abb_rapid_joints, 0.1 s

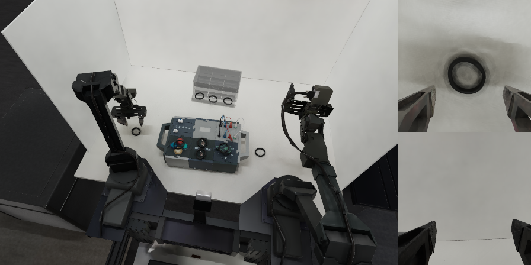R joints 1 -55 67 1 -12 1, 293 -284 373, 100 4 -3, 4 -100 -6, 67. L joints 18 7 45 -2 36 10, 269 379 64, 2 0 -100, 14 -99 0, 61. Camera -340 -30 976, 55 9 -83, 16 -99 0
T_ROB_R: MoveAbsJ [1.3,-54.6,67.4,1.3,-11.8,1.4], vmax, fine, tool0;
T_ROB_R: g_MoveTo 67.2;
T_ROB_L: MoveAbsJ [17.9,6.6,45.3,-1.7,35.8,10.4], vmax, fine, tool0;
T_ROB_L: g_MoveTo 60.7;

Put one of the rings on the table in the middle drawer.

T_ROB_L: MoveAbsJ [18.3,8.3,46.1,-1.9,35.4,10.5], vmax, fine, tool0;
T_ROB_L: g_MoveTo 65.5;
